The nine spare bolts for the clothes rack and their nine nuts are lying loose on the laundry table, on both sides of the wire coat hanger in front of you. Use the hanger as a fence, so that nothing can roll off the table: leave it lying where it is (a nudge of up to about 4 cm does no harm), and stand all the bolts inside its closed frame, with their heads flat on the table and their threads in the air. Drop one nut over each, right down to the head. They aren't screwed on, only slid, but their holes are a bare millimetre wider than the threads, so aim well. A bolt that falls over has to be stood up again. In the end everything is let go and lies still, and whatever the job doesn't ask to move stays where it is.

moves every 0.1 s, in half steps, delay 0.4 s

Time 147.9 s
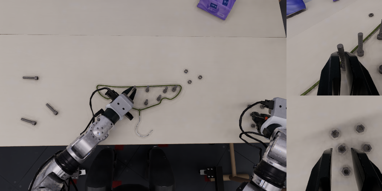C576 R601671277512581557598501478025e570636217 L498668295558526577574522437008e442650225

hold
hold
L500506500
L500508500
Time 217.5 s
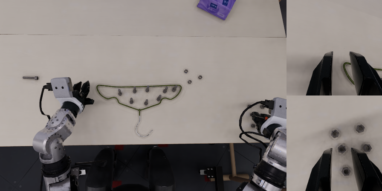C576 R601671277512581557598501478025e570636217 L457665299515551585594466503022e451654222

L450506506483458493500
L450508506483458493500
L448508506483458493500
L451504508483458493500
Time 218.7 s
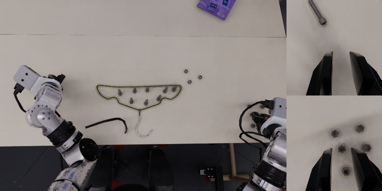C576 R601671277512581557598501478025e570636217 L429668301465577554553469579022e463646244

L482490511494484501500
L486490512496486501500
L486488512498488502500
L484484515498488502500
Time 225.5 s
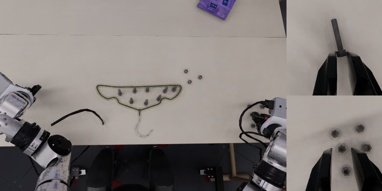C576 R601671277512581557598501478025e570636217 L412669290474585547567481572013e445642242

L511498456503546495490
L503496453502544498490
L500500451502542500490
L497500454504540499490
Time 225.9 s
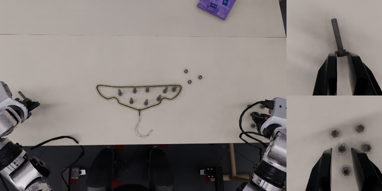C576 R601671277512581557598501478025e570636217 L414670282490585552585480548013e433643228

L500502460506540499490e458426426
L496502464506542499490e468430440
L495502466508542499490
L492500465508540501490
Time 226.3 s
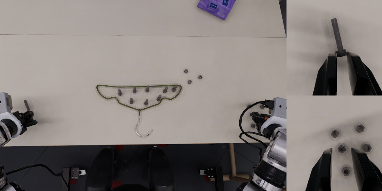C576 R601671277512581557598501478025e570636217 L416671273507586550595479522013e423636215

L486494478509526503490
L485494484509520503490
L485496484507518503490
L479498483503512506490
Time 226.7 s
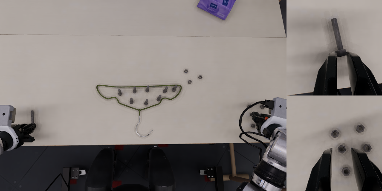C576 R601671277512581557598501478025e570636217 L418674264523586546597476496013e417625205

L478500489503508506490
L478502489503506506490
L476506492503502506490
L477508494503498506490
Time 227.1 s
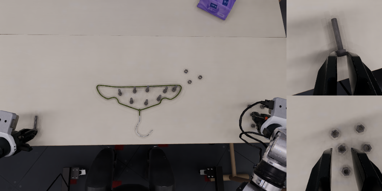C576 R601671277512581557598501478025e570636217 L419675261532584544595475480013e417621202

L477510498501494504490
L477508498501494504490
L475508498501494504490
L475504498503494506490
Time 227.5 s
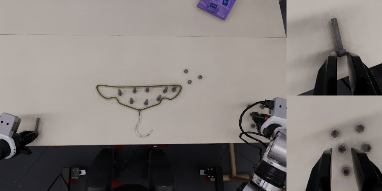C576 R601671277512581557598501478025e570636217 L419677259534584542593475474013e417621201

L477500496501492504490
L476500492499492504490
L476500492499492504490
L476500492499492504490
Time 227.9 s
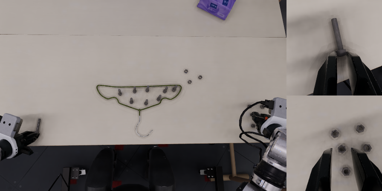C576 R601671277512581557598501478025e570636217 L419679260535584542593475473013e417622202

L476500490499492504490
L476500490499492504490
L476498490499492504490
L476498492499492504514
L476498492499492504511
L476498492499492504508
L472500490497490507500
L472500492497490507500
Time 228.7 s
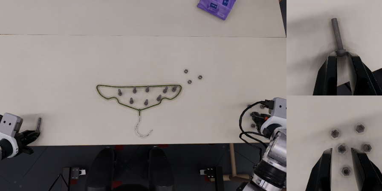C576 R601671277512581557598501478025e570636217 L420679260535583543593475472014e417622202

L472500492497490507500
L472476490497490507500
L472452490499492506500
L477448496497494507500
L483456509497496507500
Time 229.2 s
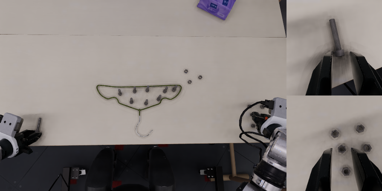C576 R601671277512581557598501478025e570636217 L420679260536583543592474472022e417622202

L485472508488496512500
L485478506480496515500
L489480510473498519500
L491486506465496520500
